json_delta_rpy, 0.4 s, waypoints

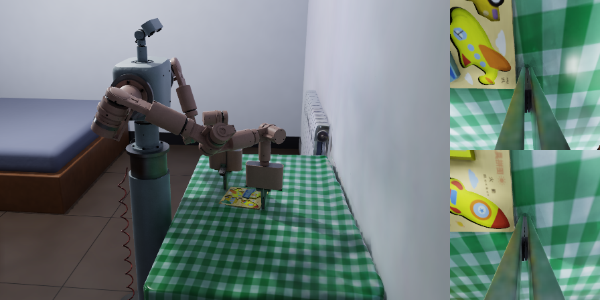R 503 -102 17, 2 -1 -100, 98 -20 2, 0. L 328 80 13, 1 -1 -100, -98 20 -2, 0. Camera 518 -1776 869, -10 93 -34, 99 10 0

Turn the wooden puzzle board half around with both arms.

{"right": {"position": {"x": -8.5, "y": -4.5, "z": -2.2}, "rotation": {"roll": -0.1, "pitch": 0.3, "yaw": -0.1}}, "left": {"position": {"x": 9.0, "y": 6.6, "z": -1.3}, "rotation": {"roll": 0.3, "pitch": 0.0, "yaw": -0.1}}}
